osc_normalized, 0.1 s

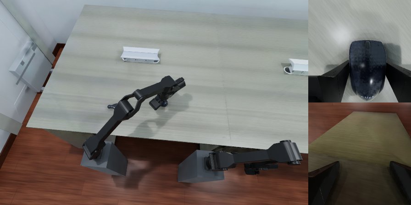R 97 -578 -143, 43 -21 -88, 0 97 -24, 86. L 355 -17 16, 18 20 -96, 77 -64 1, 53. Camera -140 -9 925, 46 3 -89, 9 -100 1

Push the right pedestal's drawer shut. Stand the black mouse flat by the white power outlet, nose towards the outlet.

[0.035, 0.001, 0.001, -0.010, -0.011, 0.011, -1.00, 0.007, 0.009, 0.057, 0.000, -0.013, -0.001, -0.09]
